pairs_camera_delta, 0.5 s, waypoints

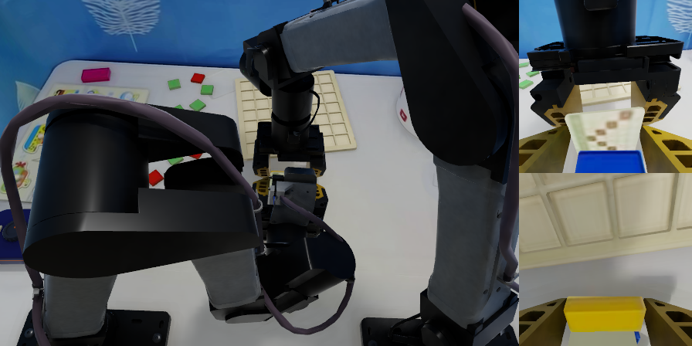R 49 -1 630, 2 64 77, 100 2 -5, 59. L 45 20 579, 6 -74 67, 100 7 -2, 56. Camera 539, -3 -55 -83

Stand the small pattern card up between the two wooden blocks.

R: position x=+2 y=+7 z=-5 rotation rx=-1.4 ry=+0.2 rz=-0.1 grip=-4 | L: position x=+3 y=+1 z=+1 rotation rx=+0.3 ry=+0.1 rz=-0.7 grip=-3
